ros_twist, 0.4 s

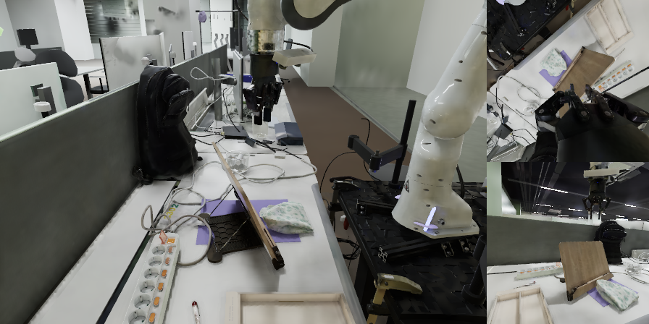R 473 5 387, 0 -1 -100, 61 79 -1, 35. Camera 488 801 604, 4 -92 -40, -100 -5 0

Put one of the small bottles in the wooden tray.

twist: {linear: {x: -0.004, y: 0.001, z: -0.006}, angular: {x: -0.02, y: 0.01, z: -0.04}}
gripper: {position: 0.034}
